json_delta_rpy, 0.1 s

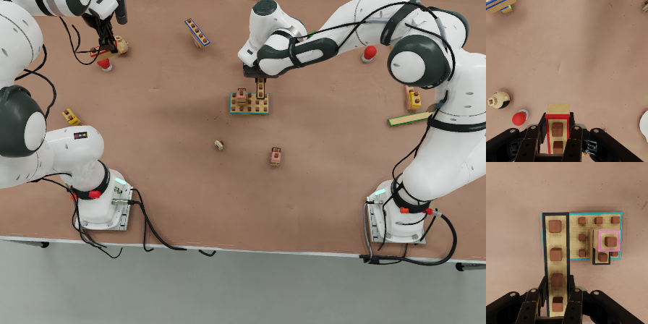R 435 -32 101, 1 0 -100, -1 100 0, 32. L 400 462 300, 0 0 -100, -97 -25 0, 32. Camera -307 -3 1138, 36 2 -93, 5 -100 -1

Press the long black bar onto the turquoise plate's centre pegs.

{"right": {"position": {"x": 0.6, "y": 0.6, "z": -5.8}, "grip": 0.00}, "left": {"grip": 0.00}}
